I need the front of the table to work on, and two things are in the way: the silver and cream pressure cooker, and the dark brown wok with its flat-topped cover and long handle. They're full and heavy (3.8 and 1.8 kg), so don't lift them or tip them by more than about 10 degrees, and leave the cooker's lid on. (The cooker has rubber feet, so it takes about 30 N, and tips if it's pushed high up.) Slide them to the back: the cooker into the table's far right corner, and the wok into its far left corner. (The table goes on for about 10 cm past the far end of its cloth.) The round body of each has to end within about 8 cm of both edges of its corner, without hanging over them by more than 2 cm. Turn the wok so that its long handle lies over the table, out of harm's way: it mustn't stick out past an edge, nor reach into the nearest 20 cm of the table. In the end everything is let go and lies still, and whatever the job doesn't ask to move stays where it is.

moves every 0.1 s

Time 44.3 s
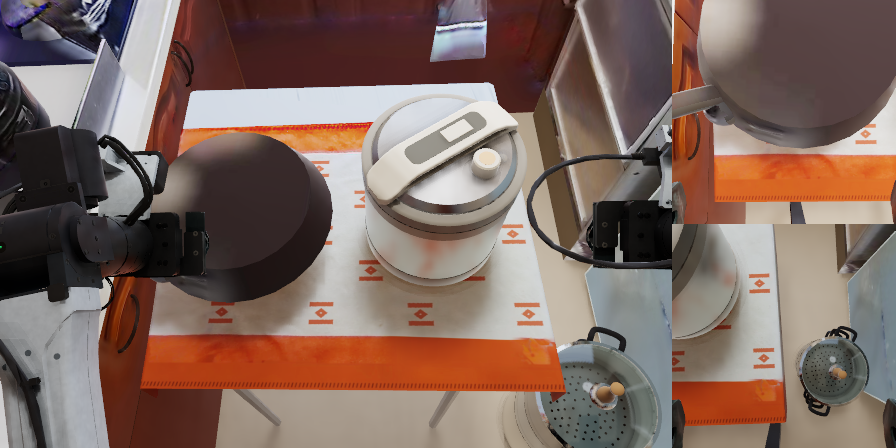C561 R575635317502588547600501495098 L438635320501588547600500498098

R496504500502500500490
R492509501504501499490
R483516502508502499494
R476516504514502498500
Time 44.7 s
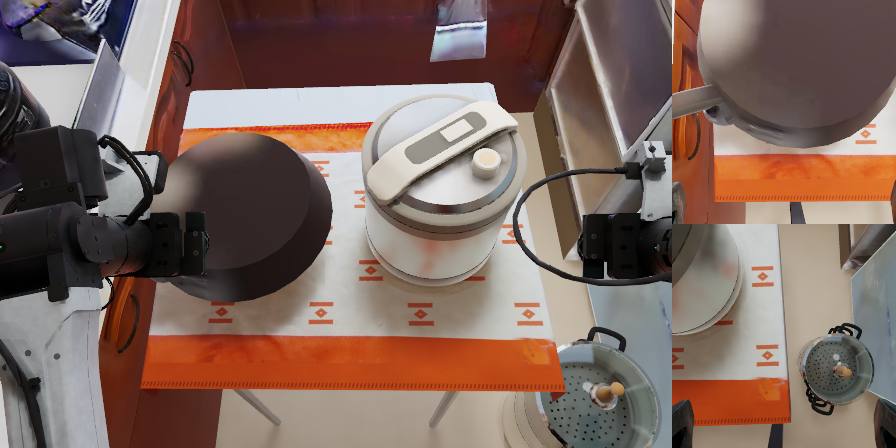C561 R572642316501588547600501496089 L438635320501588547600500498098

R472517507518503498500
R473517511521505497500
R481509515519506498500
R483509517520507499500
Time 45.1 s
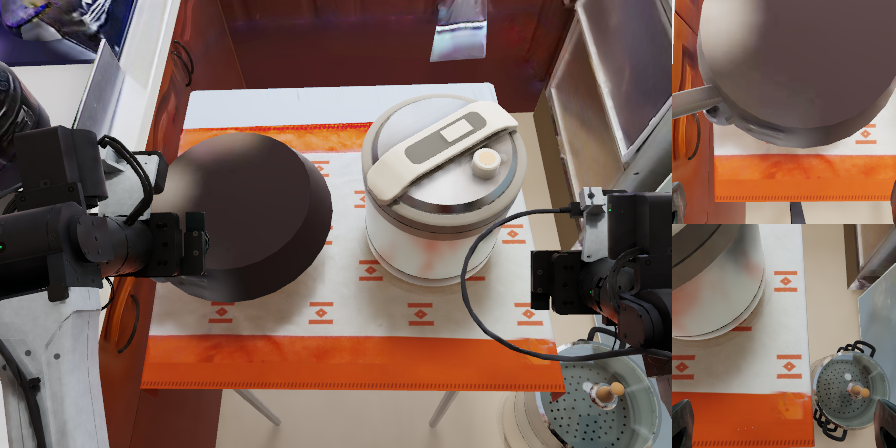C561 R562651314503582557600499497089 L438635320501588547600500498098

R482509518521508499500
R482510515519507499500
R480509515520507499500
R480508517523509499500
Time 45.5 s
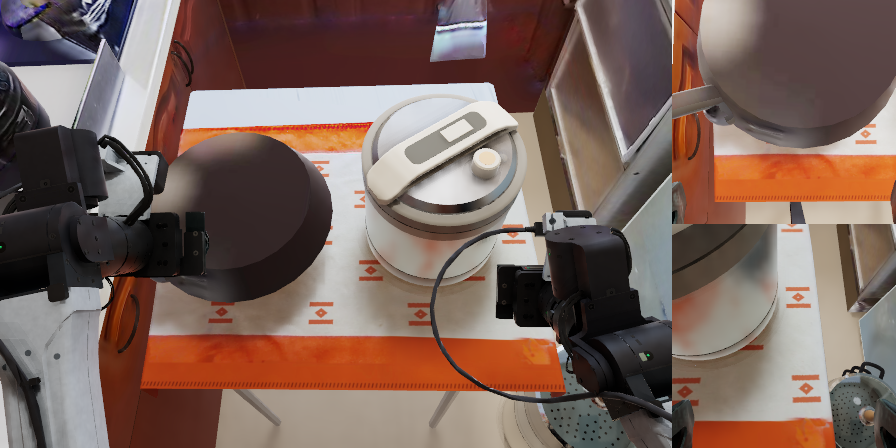C561 R554660316505574567600496496089 L438635320501588547600500498098

R482507515521508500500
R482507515521508501500
R481505517523509501500
R479506515522508501500
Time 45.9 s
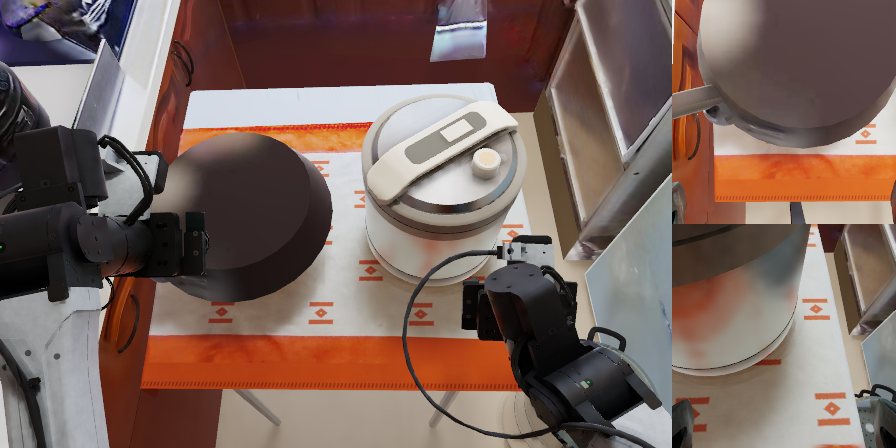C561 R546669317508564576600494495089 L438635320501588547600500498098

R478508515523508501500
R478508517524510502500
R480506516522509503500
R479505516522508504500
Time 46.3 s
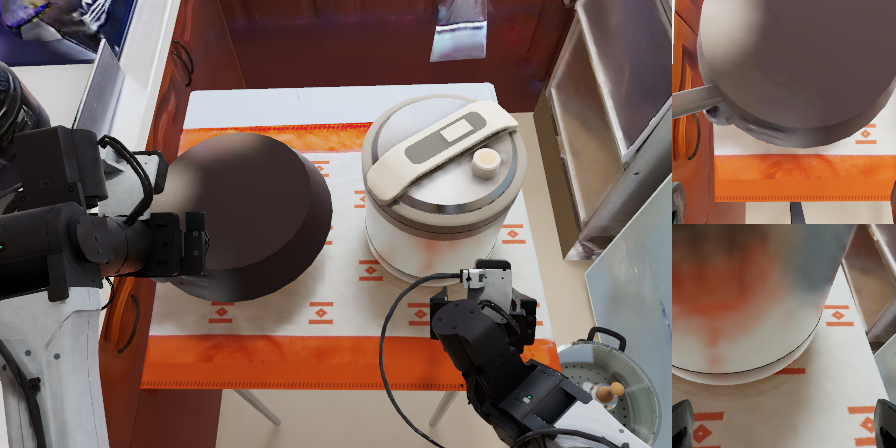C561 R538679319512553584599491492089 L438635320501588547600500498098

R477503517524508505500
R475506516524507504500
R476506515523507505500
R484492513520507507500
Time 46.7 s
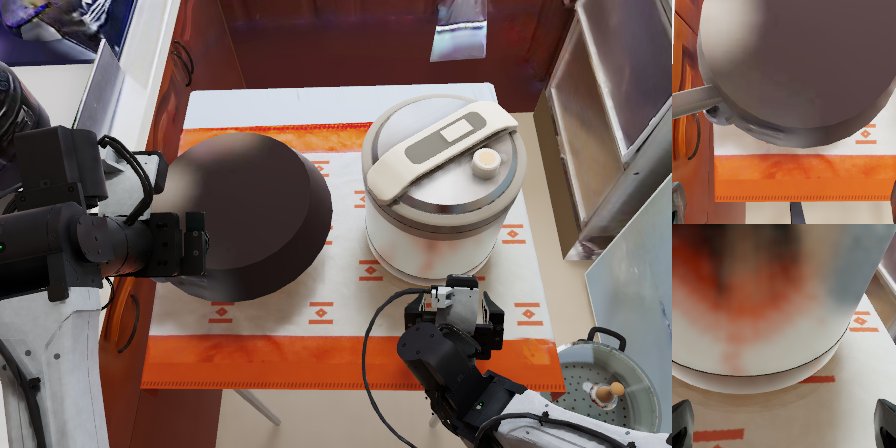C561 R531689322515541590599489489089 L438635320501588547600500498098

R485488513520506508500
R486488512518506507500
R488497509514504504500
R490498507512504503500
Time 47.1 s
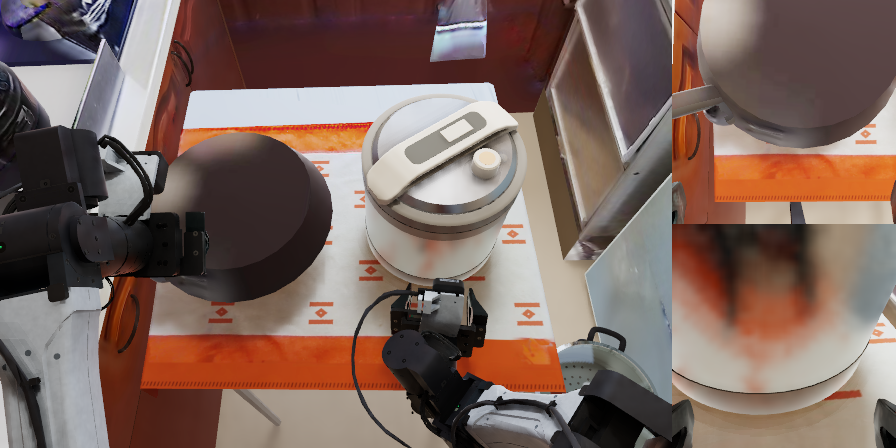C561 R526690325516531594599494485089 L438635320501588547600500498098

R492494507512503504500
R492494506510503503500
R494495505509502502500
R495494503507502502500
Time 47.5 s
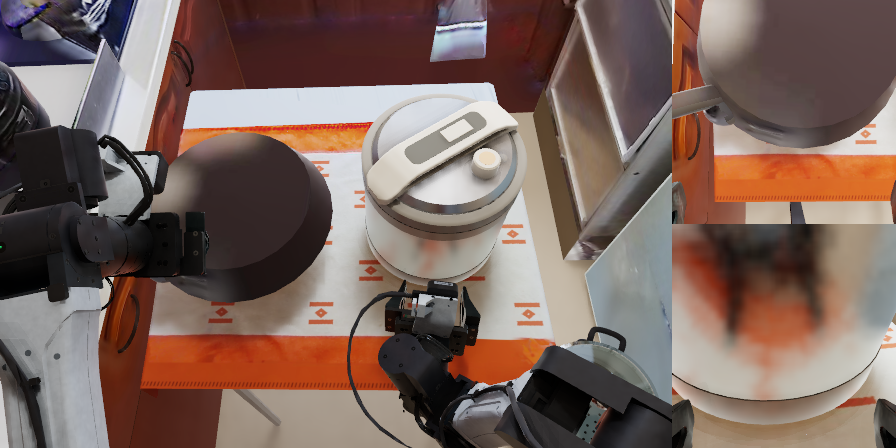C561 R525692326517525595599496483089 L438635320501588547600500498098

R496495504506502502500
R496496505505502501500
R496498507505502501500
R496497506504501501500
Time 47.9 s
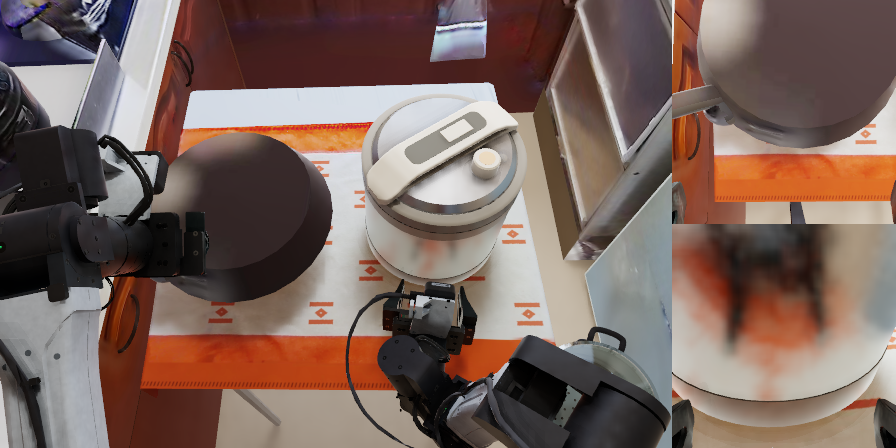C561 R524693327517523596599496483089 L438635320501588547600500498098

R497494505504501501500
R498492504504502502500
R498493503503502501500
R499495503503502501500
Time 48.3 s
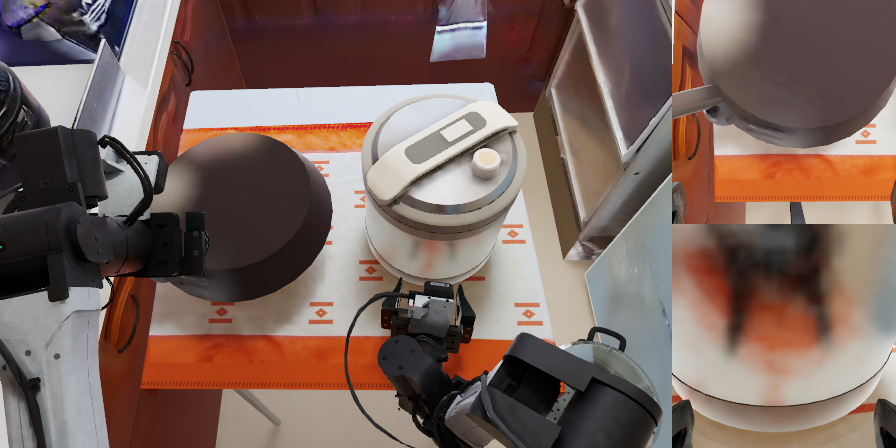C561 R523692328517522596599498483089 L438635320501588547600500498098

R500496503502502500500
R500497502
R500497501
hold
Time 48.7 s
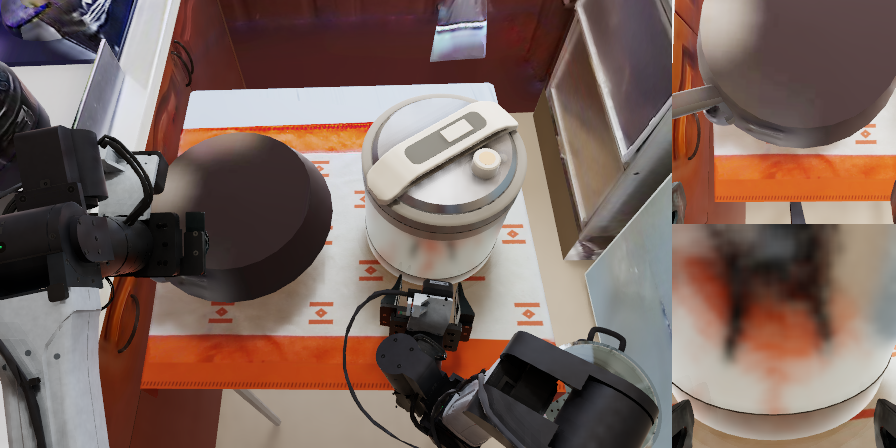C561 R523692328518520596598498482089 L438635320501588547600500498098

hold
hold
hold
hold
R499501506502500500500
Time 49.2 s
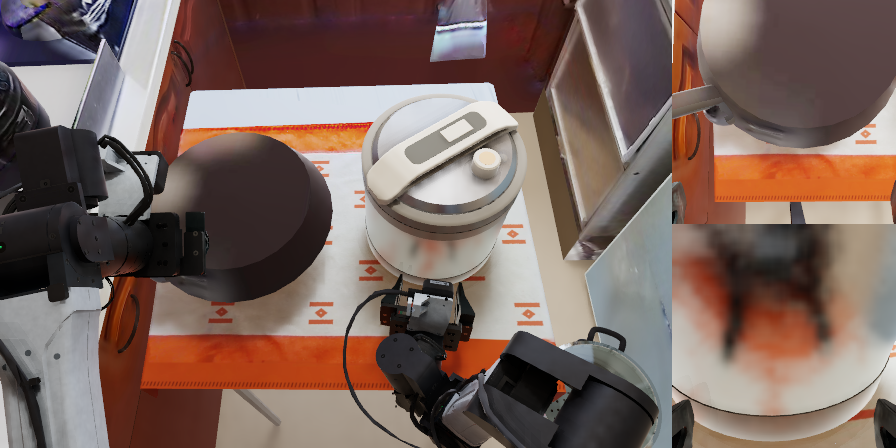C561 R523691328519520596598498481089 L438635320501588547600500498098

R498502512503499500500
R500503517504499500500
R501501518504499500500
R499498516504498501500
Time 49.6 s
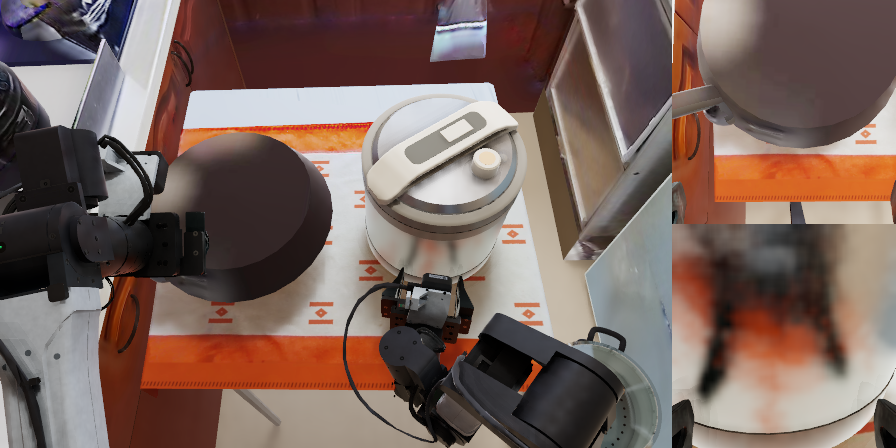C561 R524693333521517596598496480089 L438635320501588547600500498098

R497497513504497502500
R499496512503498502500
R504494514503501503500
R510492517504504504500
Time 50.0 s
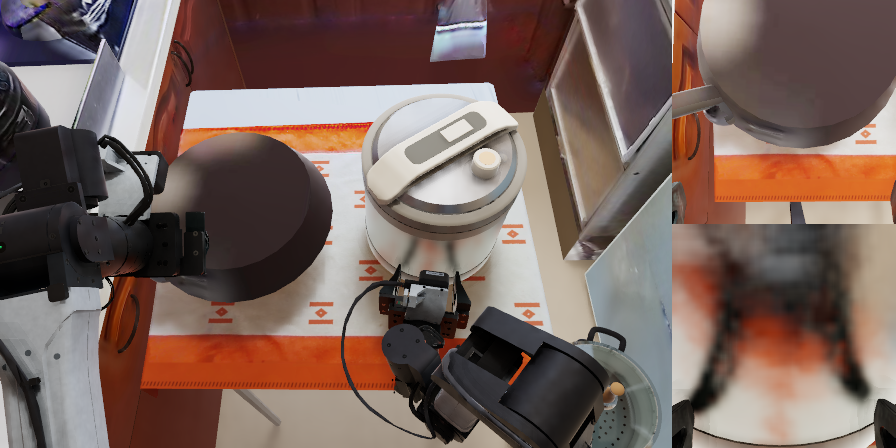C561 R523694334518516597598496482089 L438635320501588547600500498098

R515490521504506505500
R518489523505508505500
R521487526505509506500
R522486529506510506500
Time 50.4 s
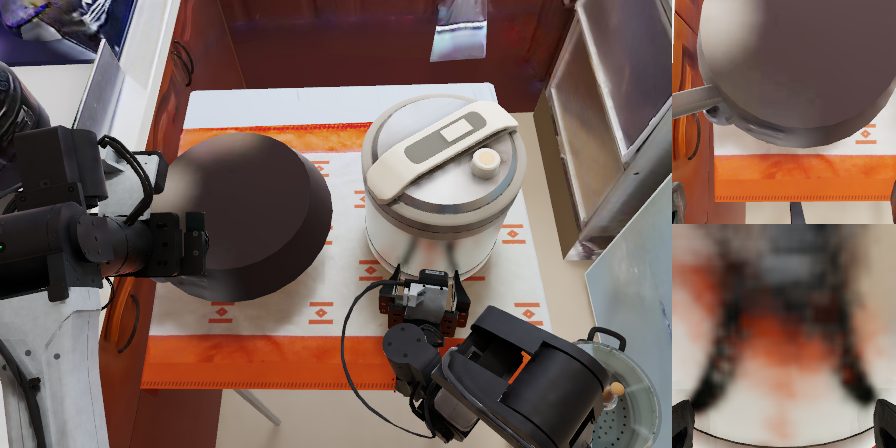C561 R523694334517516597598496483089 L438635320501588547600500498098

R500500500500500500500
R500500500500500500500
R500501496
R501501497
R505497503502504502500
R510495510503506504500
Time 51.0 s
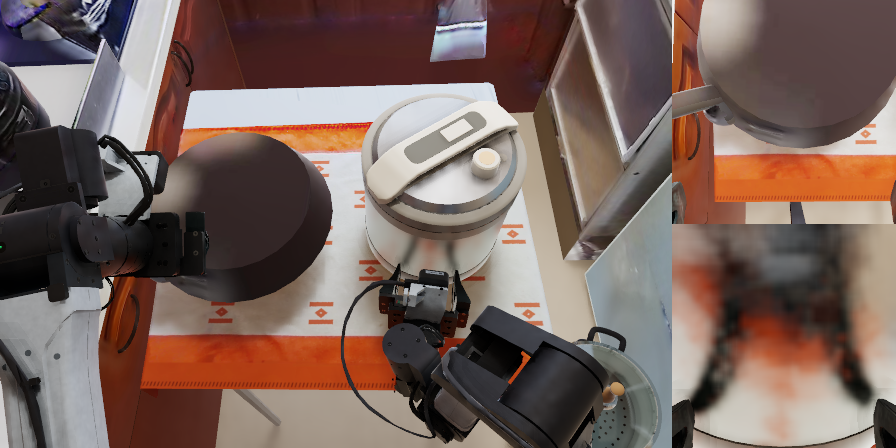C561 R523693334518516597598496483089 L438635320501588547600500498098

R518491522505508505500
R524487533507510506500
R525486535507511507500
R500500500500500500500
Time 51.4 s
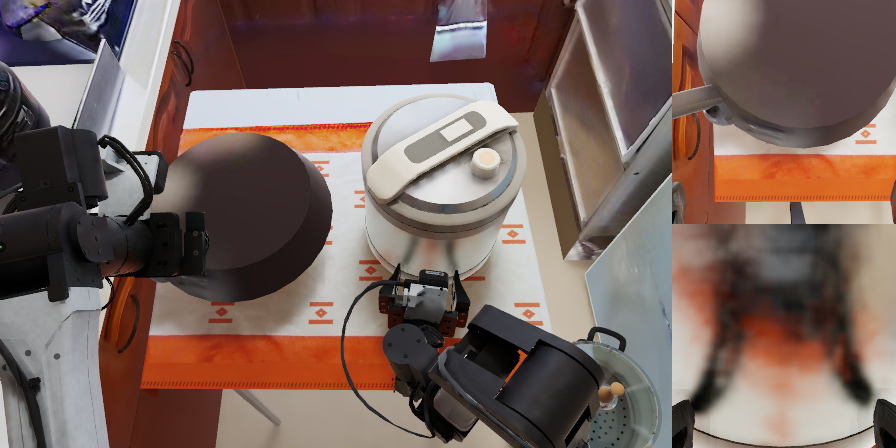C561 R523694334518515597598496483089 L438635320501588547600500498098

hold
R502500499
R503499503
R502499503
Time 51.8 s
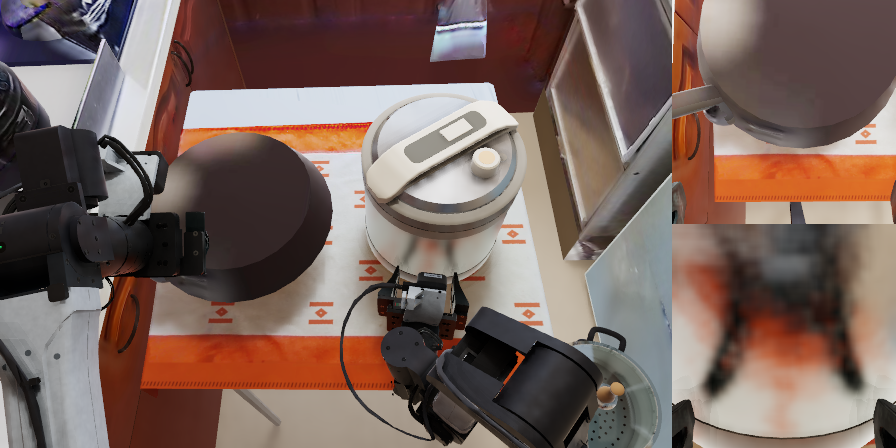C561 R522693334518515597598496483089 L438635320501588547600500498098

hold
R502502500
R502502500
R505500498499499502494 L506504501502502499494
R509499495499497504494 L512509502505503498494
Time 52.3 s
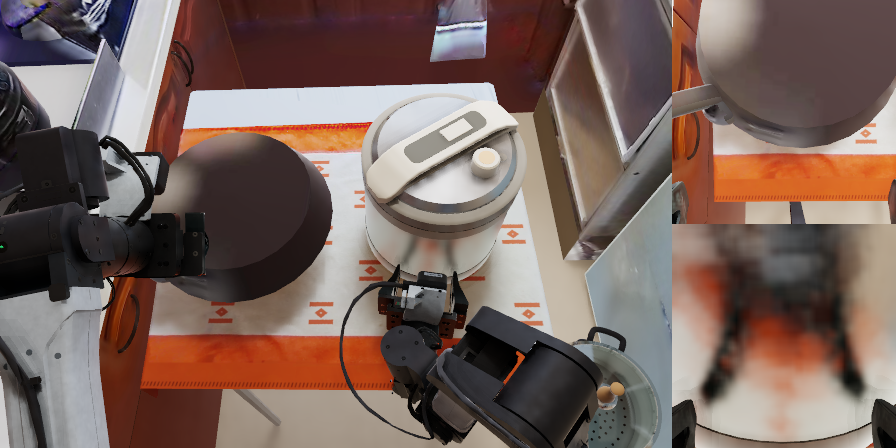C561 R522693334518515597598496482087 L438636320501588547600500498096

R511496492498494504490 L524516503510506497490
R509491491498490504493 L533516506515508496493
R503489494499490504500 L529507509516506496500
R501491495498489503493 L529504514518506494494
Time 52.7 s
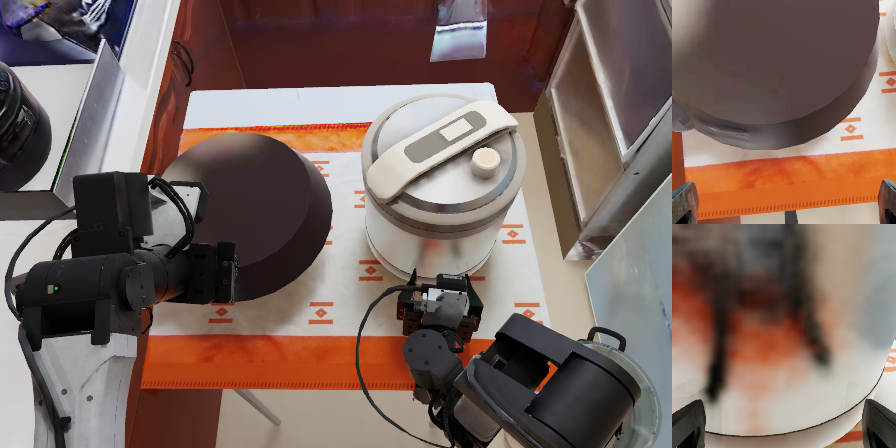C561 R528692331515517597599498485078 L446645317507586550599498490086

R500494496497488502493 L530506518520506493494
R502495495497488501495 L533511516519506493500
R502495496497487500492 L537510516520507493493
R501497497496487499492 L537507518522507492493
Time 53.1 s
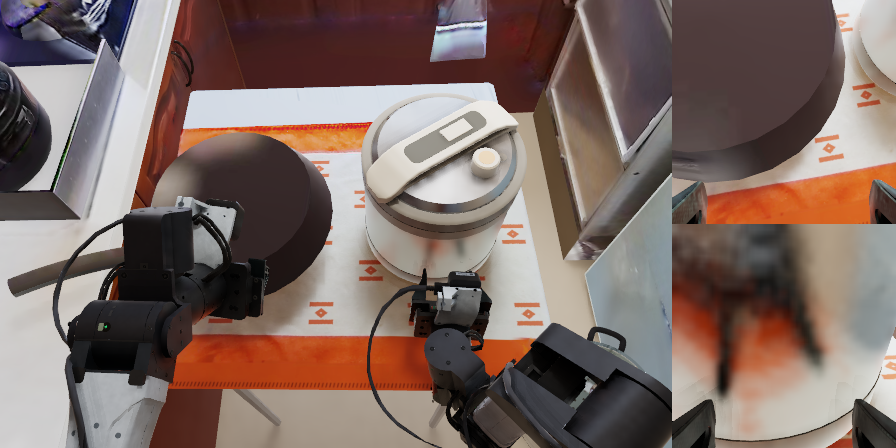C561 R530689331506519598600501494066 L458654319516578560598495480076

R501497497496487499500 L536507519522507492500
R500497497496486499493 L535507519522506492494
R500500496496486498493 L536505520523506492494
R500502496496486498500 L537504520524506492500
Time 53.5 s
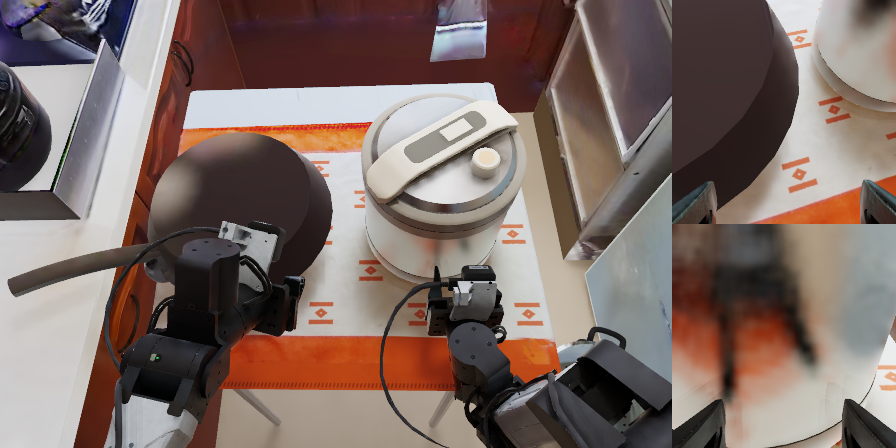C561 R533687331499520598600502500058 L468663320526570567595493470069

R500504497497485498493 L536503520524506492493
R500504497497485498493 L536501521525505491493
R498503496498485499495 L532496521523504491500
R495499496500486500500 L533495521523504491494
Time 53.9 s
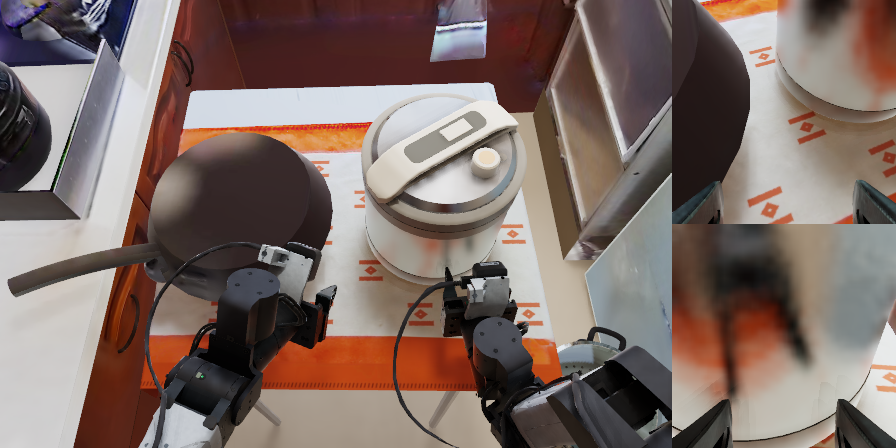C561 R537688332491524597600500510051 L481673322537557573591494459061

R494499496500486500500 L534496522523504490494
R494498496501489500500 L528493518520503491500
R493495496502491501500 L528493517520503491493
R492494496502493501500 L530489519522504490493
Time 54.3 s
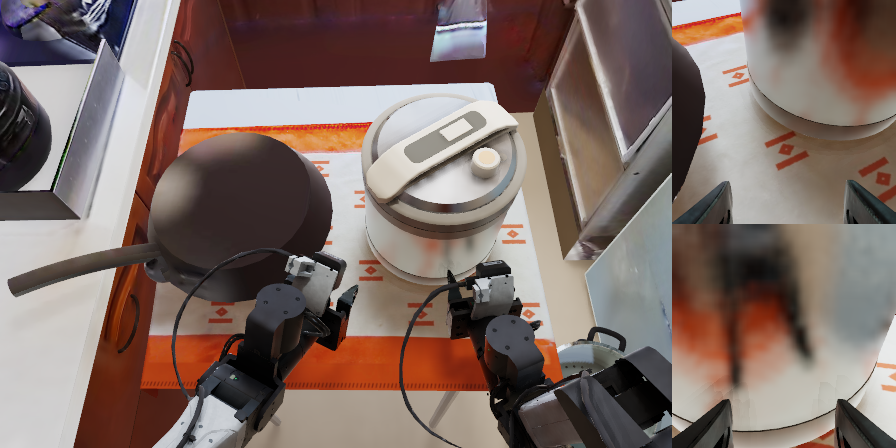C561 R537690332485526595599500516051 L490680325544547576588495452052

R493493497503494501500 L534495518522505490500
R494493497503496501500 L533498516521505490500
R495494497502496501500 L531489517522505489500
R497495498502497501500 L528481517523504489500
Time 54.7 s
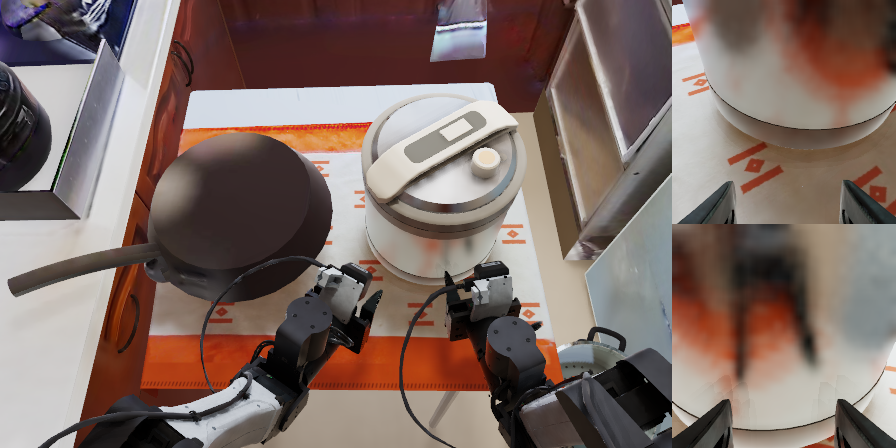C561 R536689331482524595598501519051 L499690327551540576584496446050

R498495499 L522475516521503489500
R499498499 L518476513519502491500
L515478511516502492500
L513483509514502494500
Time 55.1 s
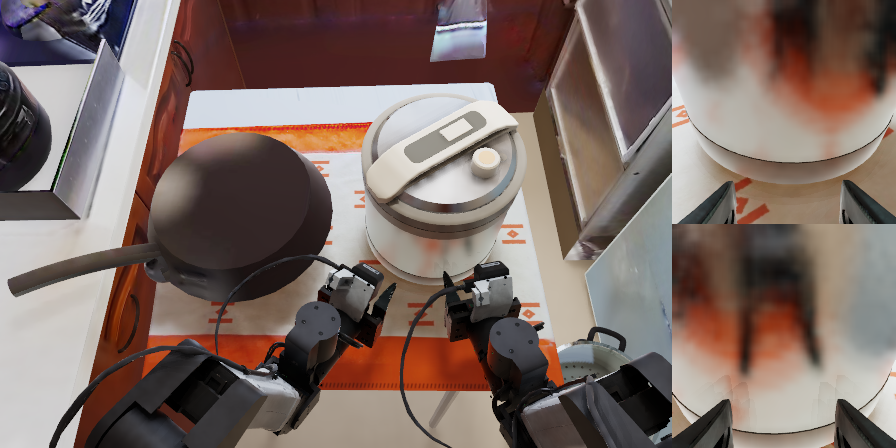C561 R535688331480523595598501521051 L504690330555529578582497443050

L512485508512501495500
L510483507511501495500
L510483508510501495500
L509484510509500496500
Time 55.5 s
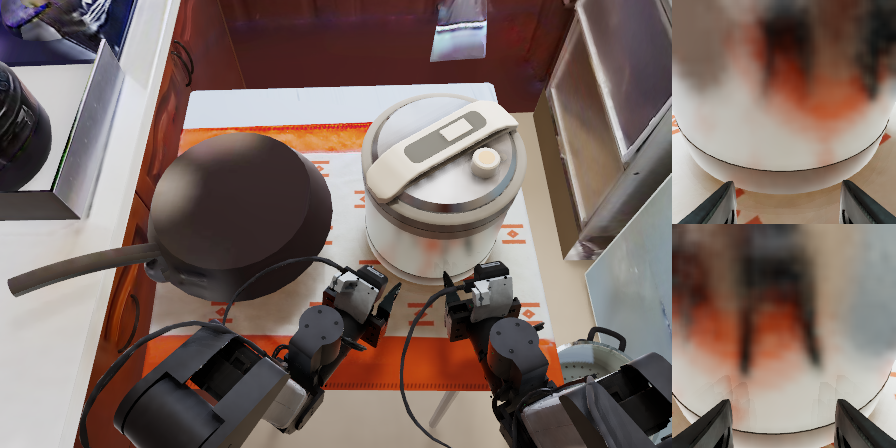C561 R535688331480523595598501521051 L506690330556525579582498442050

L510488511508500496500
L509489510507500497500
L507489508507500497500
L505487506507500497500
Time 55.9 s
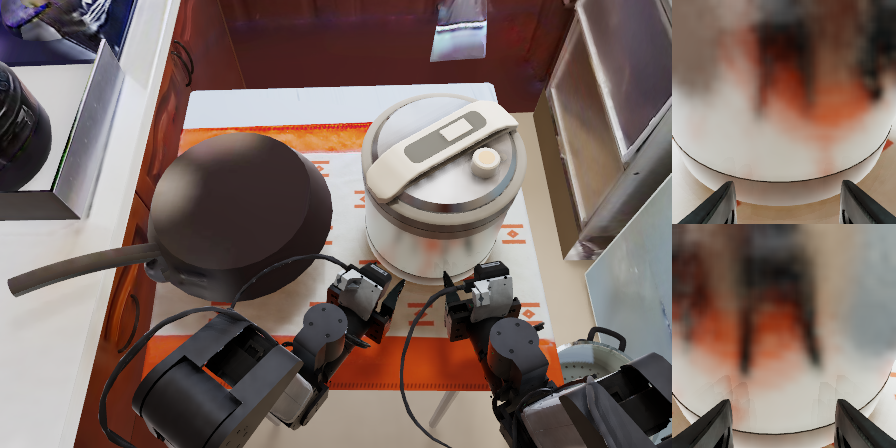C561 R535688331480523595598501521051 L507691332557523579581498442050

L504486505506500498500
L504487505506500498500
L504487504505500498500
L503489504505500498500
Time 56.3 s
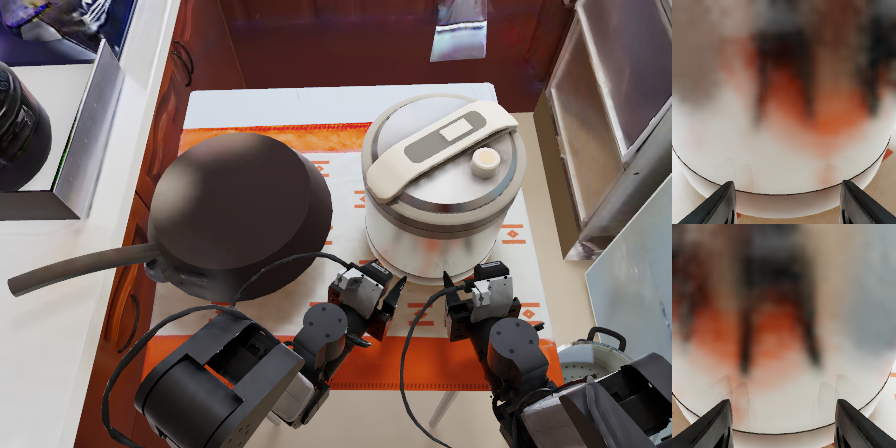C561 R535688331480523595598501521051 L508689333557520579581499442050

L502493502503500499500
L500497501
hold
hold
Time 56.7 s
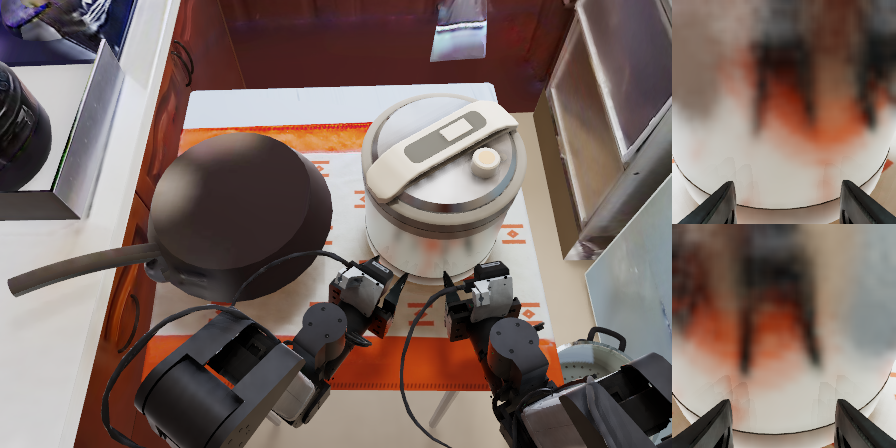C561 R535688331480523595598501521051 L509687333558517580581500442050

hold
L500502500
L500502500
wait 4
R498502503500500499500 L505503507501500499500
R497503507501499499500 L509504513503500498500
R496503510 L511503516504500497500
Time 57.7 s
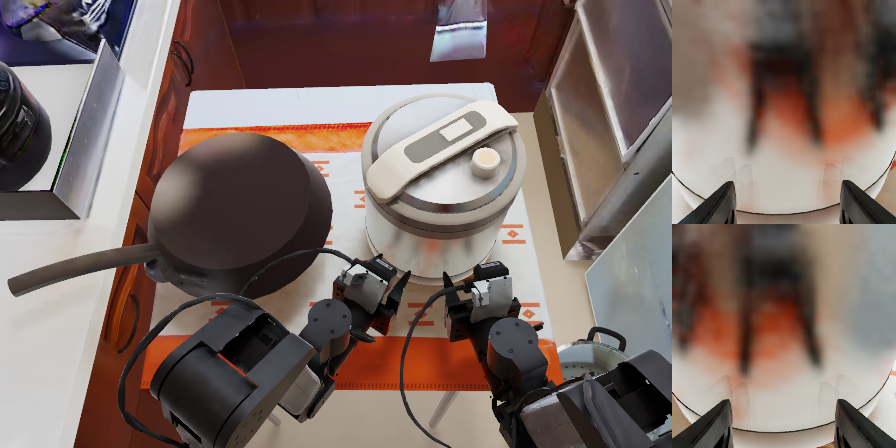C561 R535689331480524595598500521051 L510690336557518580581500442050

R496502513503499499500 L510497514505500496500
R496492515506499501500 L508488511506500495500
R496487516507500501500 L506483509506500495500
R496482516508500502500 L506480510506500495500
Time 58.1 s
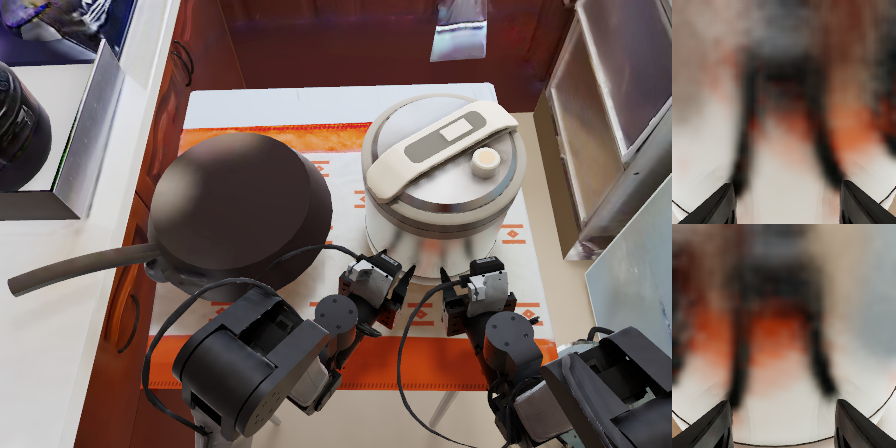C561 R534689334479523595598500521051 L512691338557515580581500442050

R496480516508500502500 L509477512507500495500
R497481518508500502500 L511476515507500494500
R497480522508500502500 L512474518507500494500
R498480526509500502500 L513474523507500494500
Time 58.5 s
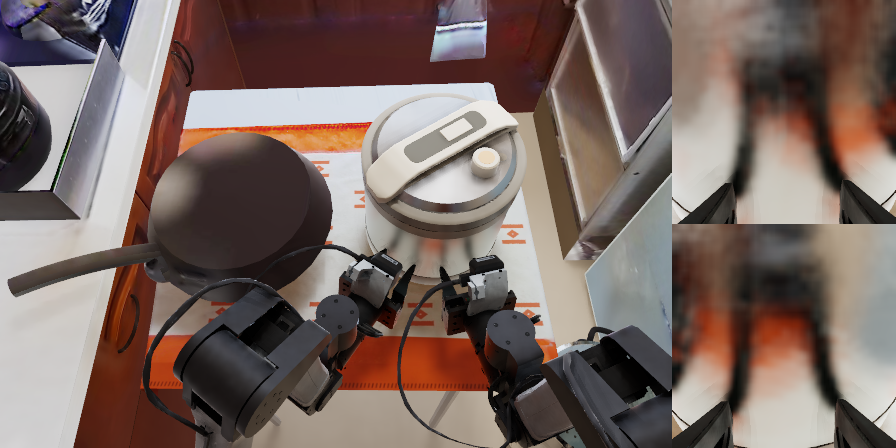C561 R534689334478522595597500523051 L512691338556516581582501443050

R500480531509500502500 L514475527507500494500
R500500500500500500500 L500500500500500500500
R500500500500500500500 L500500500
L499500495
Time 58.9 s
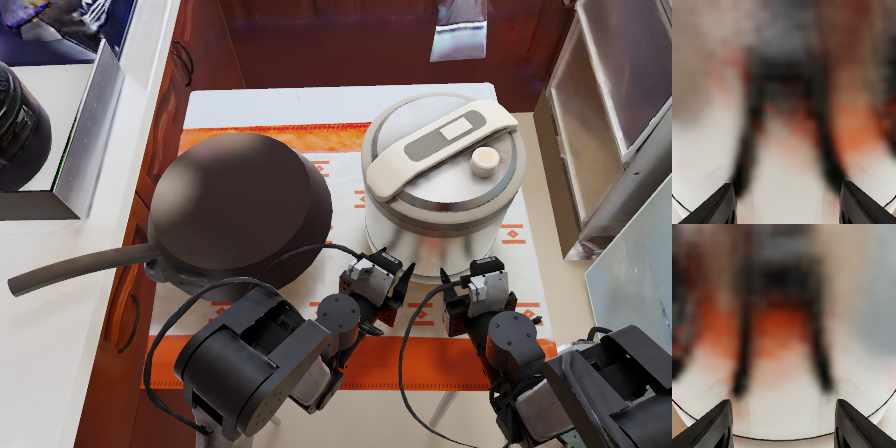C561 R534690333477523595597500523051 L512691339555515582583501444050

R498499501 L500500495
R499499504502501501500 L500499495501502499500
R498499506503501501500 L500498496501503498500
R498497509504501501500 L502495498502502497500
R497493512505501502500 L503492501502502497500
R498486520506501502500 L507490508503502497500
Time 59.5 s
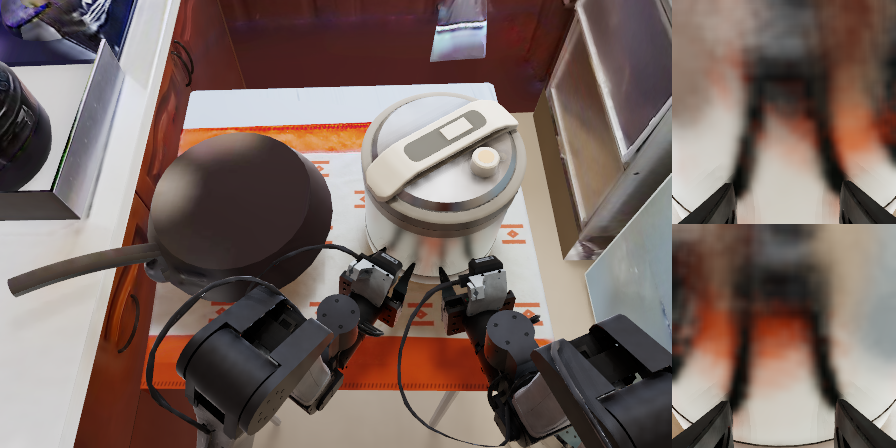C561 R534691334477522595597500523051 L512691339555515582583501444050

R500485525507501502500 L509487515504501496500
R500486529507500502500 L511487519504501496500
R502486535507499502500 L513486525504500496500
R500500500500500500500 L500500500500500500500
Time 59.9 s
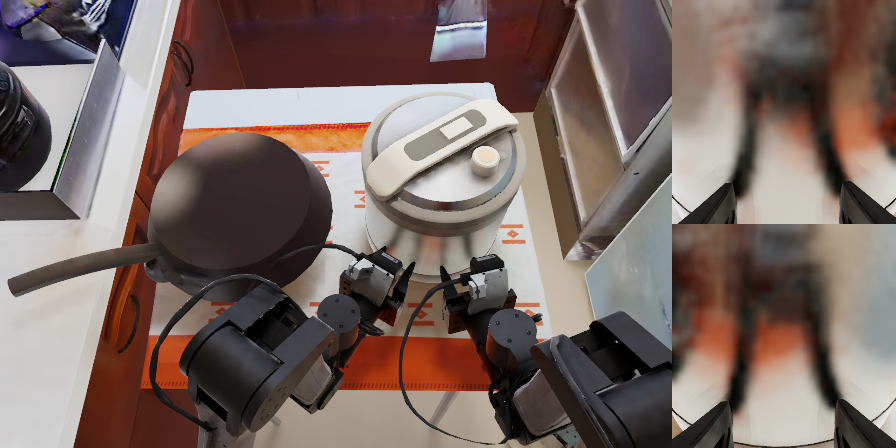C561 R535691335477522595597500524051 L512691339555514582583501444050

R500500500
R496496498 L498500493
R496494502 L498500493
R497495501 L497500494
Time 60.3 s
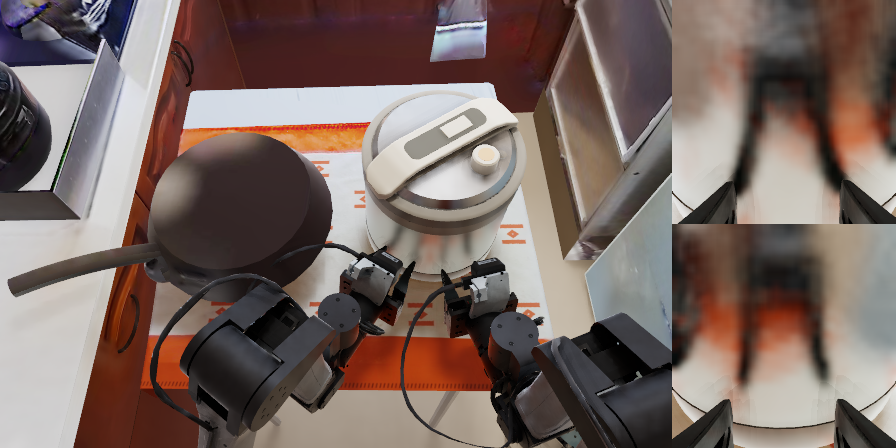C561 R535692333476523594597500524051 L512691339555515582583501444050

R499496502 L498499495
R499496502 L498498496
R499496502 L498498496
R501500503 L499502497499501500500
R503505504 L500506498498502500500
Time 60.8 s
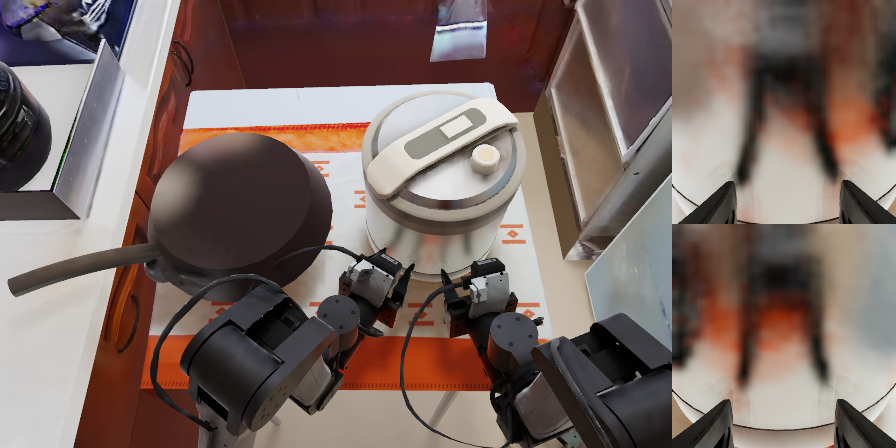C561 R535691334477522595597500524051 L512692339555515582583501444050

R502509505500500500500 L502508500497502500500
R501512506 L503511501496502501500
R500505508 L504510502497502501500
R499502508 L505508504497502501500
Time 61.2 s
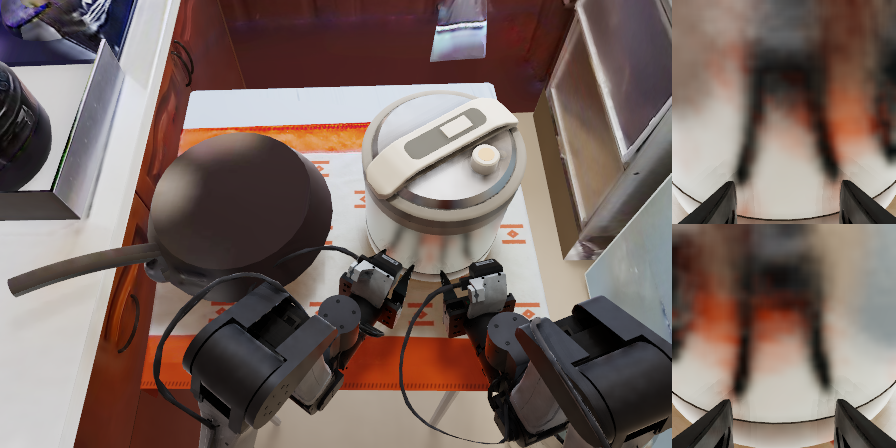C561 R535694334477524594597500524051 L512693339555516582583501444050

R498494510503500501500 L507501506499502499500
R497487511505500502500 L507495507501501498500
R497477514509500503500 L508484509504501495500
R496465518514500505500 L510472512508501493500
R496458522516500505500 L512464516511501491500
R496452525519499506500 L514455519513501488500
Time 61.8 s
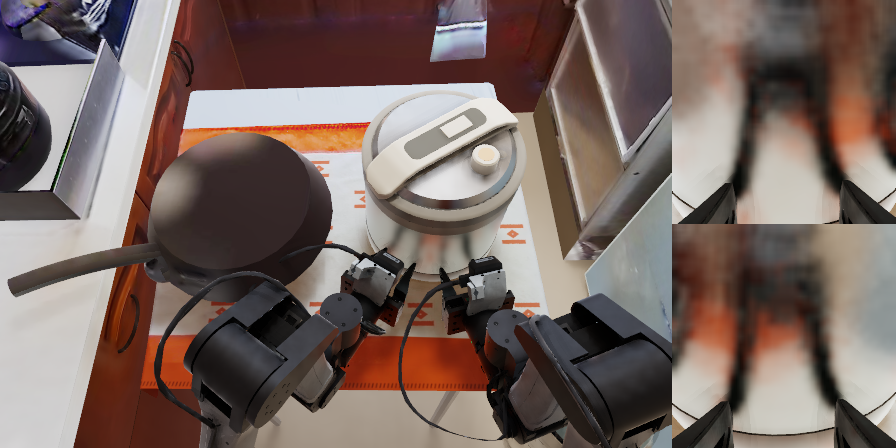C561 R535694335477522595597500523051 L512693340555516582583501444050

R497452529519499506500 L515455523513501488500
R498453533520499506500 L515455526513500489500
R499454535520499505500 L517457528513501489500
R500455536520499505500 L516458529513501489500
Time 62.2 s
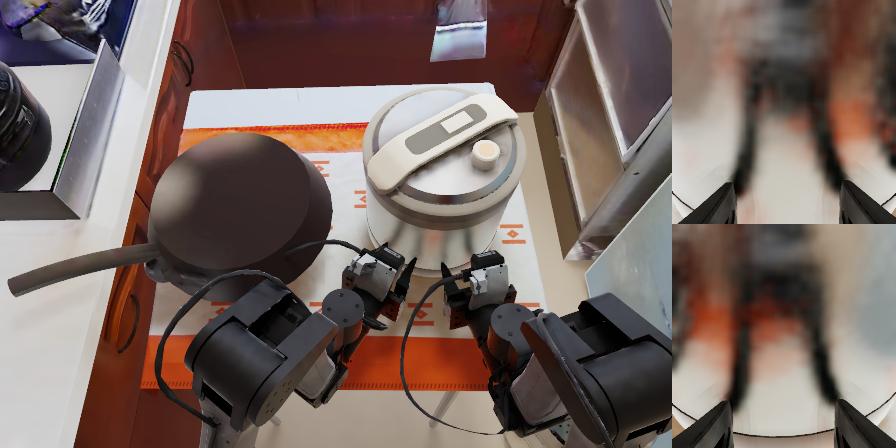C561 R535693338476522595597500524051 L513692342554515583584501445050

R500500500500500500500 L500500500500500500500
R500500500500500500500 L500500500
R500501497 L498501492
L498499494
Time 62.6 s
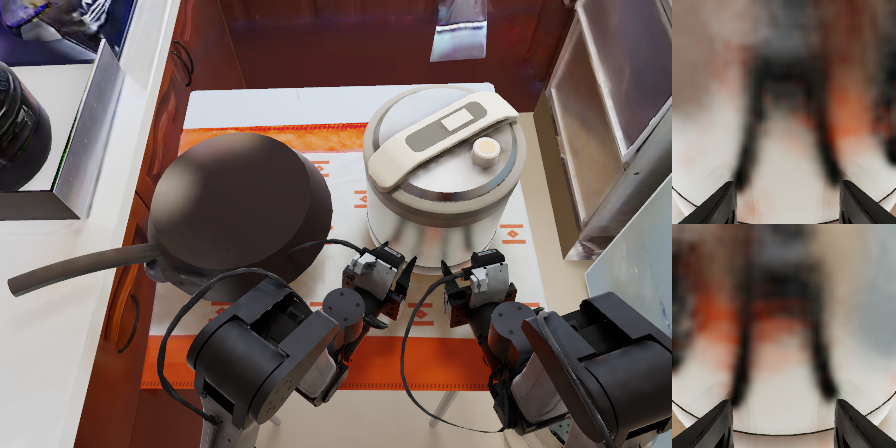C561 R536693338476522595597500525051 L513692342554515583584501446050

L499498495
L500494498
L500493500
L500493500
L500493500
